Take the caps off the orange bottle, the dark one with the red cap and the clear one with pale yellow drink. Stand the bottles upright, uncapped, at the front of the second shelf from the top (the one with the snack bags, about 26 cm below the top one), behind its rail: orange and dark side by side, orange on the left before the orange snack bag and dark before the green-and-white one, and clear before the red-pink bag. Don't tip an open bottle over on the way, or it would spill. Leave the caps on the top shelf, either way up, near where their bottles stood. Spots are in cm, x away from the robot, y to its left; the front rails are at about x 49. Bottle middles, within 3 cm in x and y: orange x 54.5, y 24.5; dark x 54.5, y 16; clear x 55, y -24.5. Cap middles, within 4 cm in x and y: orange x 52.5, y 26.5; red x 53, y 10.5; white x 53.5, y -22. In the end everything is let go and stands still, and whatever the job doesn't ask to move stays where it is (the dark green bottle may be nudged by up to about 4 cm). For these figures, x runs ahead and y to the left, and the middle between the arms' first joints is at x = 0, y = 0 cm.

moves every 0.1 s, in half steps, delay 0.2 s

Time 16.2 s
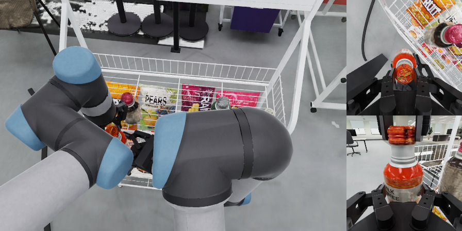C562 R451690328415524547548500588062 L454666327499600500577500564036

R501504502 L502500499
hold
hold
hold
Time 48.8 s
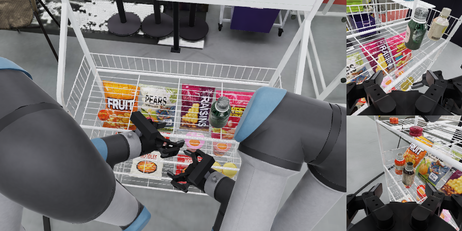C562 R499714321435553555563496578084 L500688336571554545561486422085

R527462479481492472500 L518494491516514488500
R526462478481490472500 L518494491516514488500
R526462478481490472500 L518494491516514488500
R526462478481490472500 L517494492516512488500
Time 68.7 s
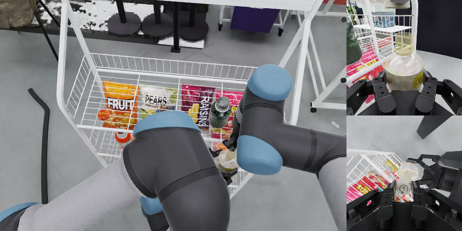C562 R544673322500600499421499438030 L544704319584527547549500413063

R533522533502510499490 L518546501498494501490
R531524534501514502490 L518546501
R529524535501518502490 L518546501498494501490
R528524537501520502490 L518546501
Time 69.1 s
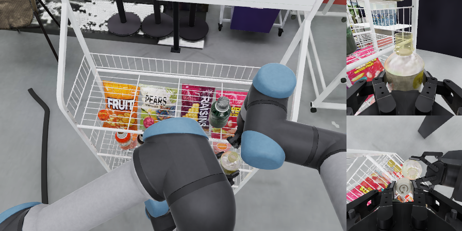C562 R547676325500600499420500440030 L547709319583528549551500414063

R528524537502522499490 L520546503498494501490
R526526538502522499490 L519546506
R525526539502524499490 L520546507500494503490
R523526537502524499490 L519546508498494504490
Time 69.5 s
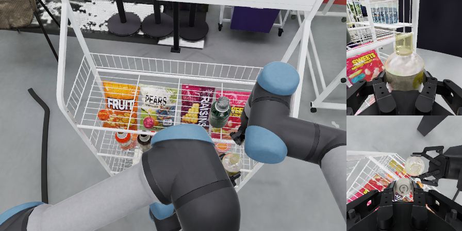C562 R551679329500600499415499447030 L549715319582528550552500415063

R522528539502524499490 L518546511
R522528539502524499490 L518546514
R520528540502524499490 L519546516
R520528540503524500490 L520544520
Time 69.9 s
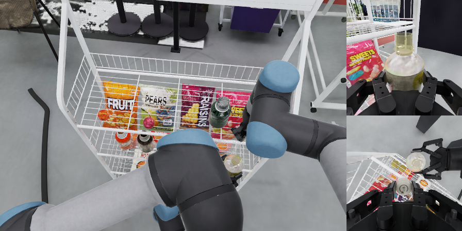C562 R553683333500600499410500456030 L551720320580529552554500416063

R519528538501524502490 L520542523
R519528538501524502490 L519542526
R519528538500524500490 L518540527
R518530537502524499490 L518540527
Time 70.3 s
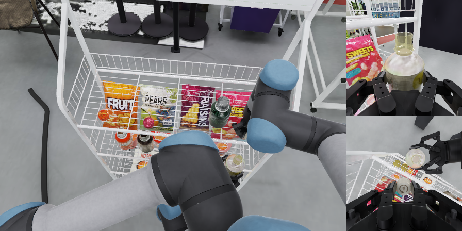C562 R556687337500600499406500465030 L554725322580530552554500416063

R518532537502524499490 L516540528
R514536532502520499490 L517538530
R513538528502514499490 L516538531
R510538520502510499490 L517538532
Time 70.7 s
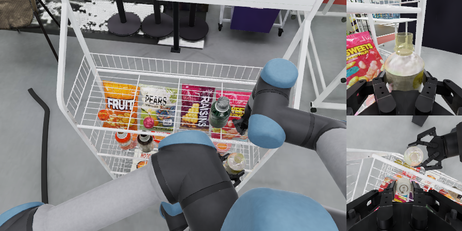C562 R557691340500600499404500474030 L556729325580530552555500416063

R506538515 L517538532
R506532511 L517538532
R503526508 L517536532
R502518506 L517536532500498500490
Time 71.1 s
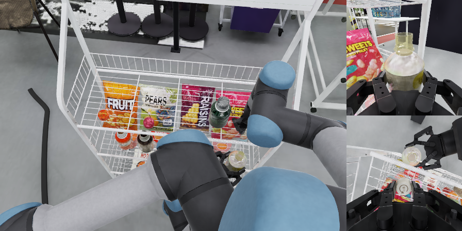C562 R558695342500600499403500477030 L558734329580530552555500416063

R502512503 L517536532
R501508502 L517538532
R501504502 L517538532
R501502502501500502518 L517538532
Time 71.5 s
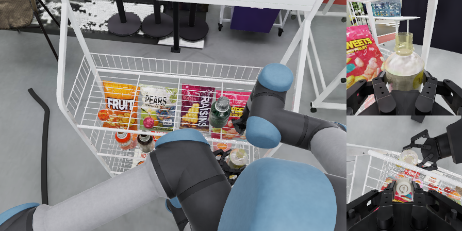C562 R559698343500600500403500478030 L560738333580529552555500416063

R501502502501500502518 L517538532
R500500500501500502518 L517536532
R498492501500500500518 L515536534
R498486501500500500518 L515536534
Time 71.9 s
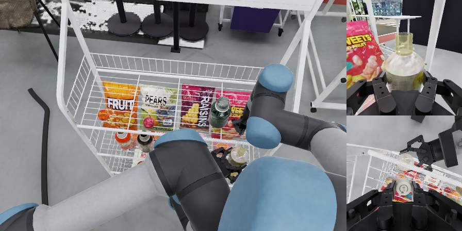C562 R559698343500600500403500478030 L563742336580529553555500417063

R498478501500500500505 L515536534
R500470503 L516538531
R501466504 L516540531
R501464504 L515540529500498503490
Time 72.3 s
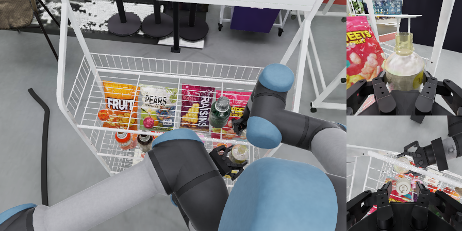C562 R559697342500600499403500478048 L565746340580529553555500417063

R499462506 L512542526
R499460506 L509544526
R499460506 L507546522
R499460506 L505540516
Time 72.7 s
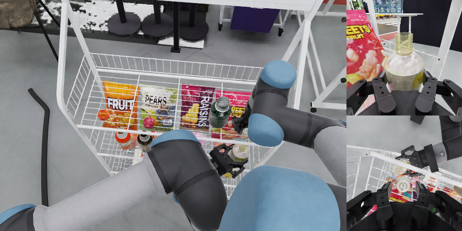C562 R559693342500600499403499478048 L567750343579530553556500417063

R499460506 L501534512
R499460506 L500526507
R499460506 L498520504
R499460506 L500512503
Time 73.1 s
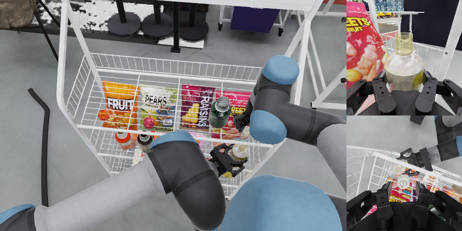C562 R559690342500600499403499478048 L567755345579530553556500417063

R501460504 L498508501
R501460504 L498506501500500500518
R501462504 L498504501500500500518
R499462506 L498504501500500500518
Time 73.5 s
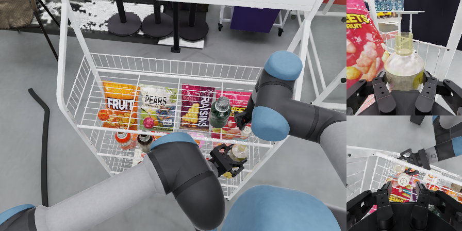C562 R559686342500600499403499478048 L567756345579530553556500417063

R499460506 L498502501500500500518
R499460506 L490494497500500500518
R499458506 L484484492500498500505
R501458504 L478478487
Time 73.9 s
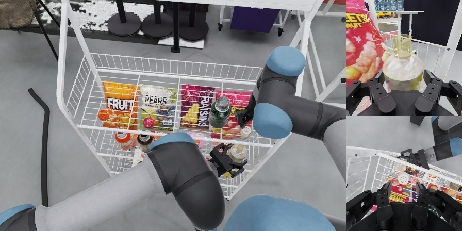C562 R559682342500600499403499478048 L567756345579530553556500417080

R501458504 L472468483
R501460504 L475464484
R499462506 L476462481
R499460506 L476460481
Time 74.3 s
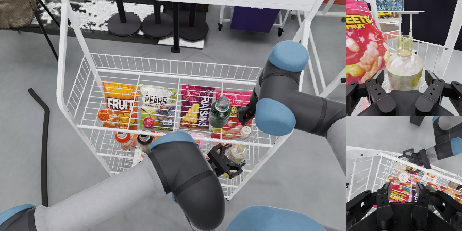C562 R559678342500600499403499478048 L564754344579530554556500417080

R499460506 L476458481
R499460506 L474458479
R501460504 L474458479
R501460504 L474458479
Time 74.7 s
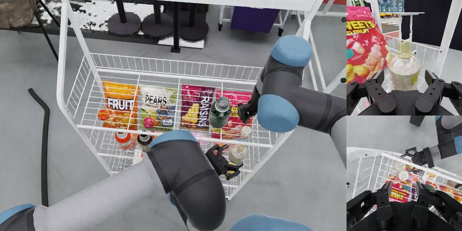C562 R559674342500600499403499478048 L561751341579530554556500417080

R501458504 L474456479
R501460504 L476458481
R501460504502500499537 L476458481500500500505
R501460504502500499537 L476460481500500500505
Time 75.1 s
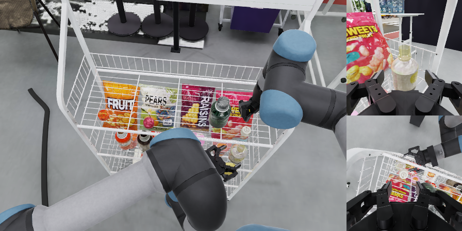C562 R559671342500600499403499478048 L557746339579530554556500417080

R501460504502500499537 L474460479500500500505
R499460506503500500537 L474458479500500500505
R498460504503500500529 L474458479
R498460504503500500514 L474460479
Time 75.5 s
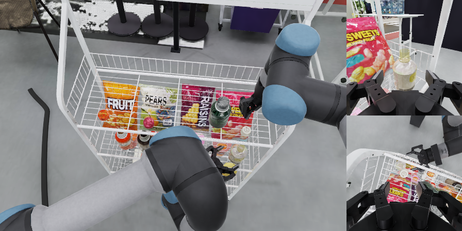C562 R559667342500600499403500478071 L554743337579530554556500417085

R498468504 L482468486
R501476504 L489476488
R501482504 L495482494
R501488504 L499488496
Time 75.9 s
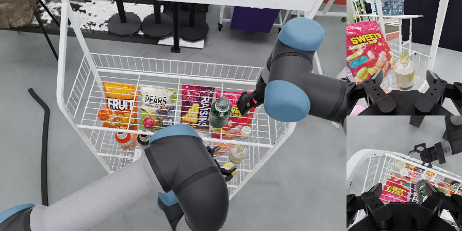C562 R559663342500600499403499478085 L551739335579530554556500417085

R501490504 L502490499
R501490504 L502490499
R501492504 L503492500
R501492504 L503492500
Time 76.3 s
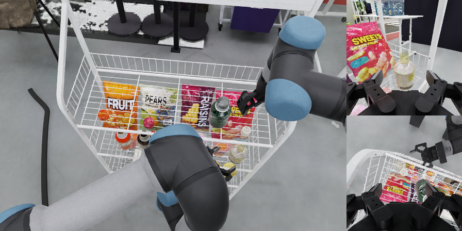C562 R559663343500600499403500478085 L550739334579530554556500417085

R500492503 L503492500
R500492503 L503492500
R500492503 L503492500
R500492503 L503492500
R500492503 L502494499
R500492503
R500494503
R500496503
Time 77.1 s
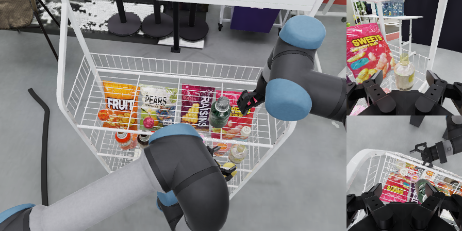C562 R559662343500600500403500478085 L551737334579530554556500417085

hold
hold
hold
hold
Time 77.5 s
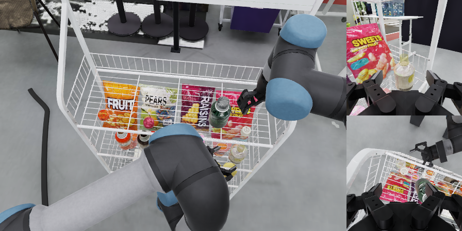C562 R559662343500600500403500478085 L551737334579530554556500417085

hold
hold
hold
hold
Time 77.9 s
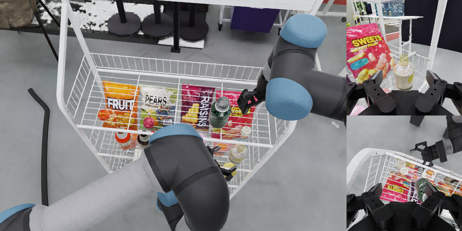C562 R559662343500600500402500478085 L551737334579530554556500417085

hold
hold
hold
hold
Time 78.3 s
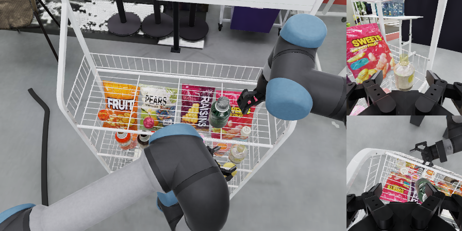C562 R559662343500600500402500478085 L551737334579530554556500417085

hold
hold
hold
hold
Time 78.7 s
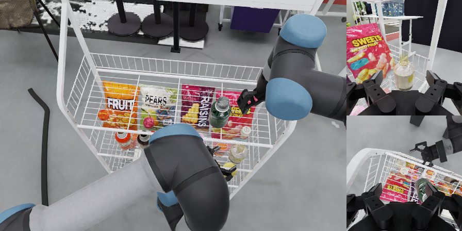C562 R559662343500600500402500478085 L551737334579530554556500417085

done
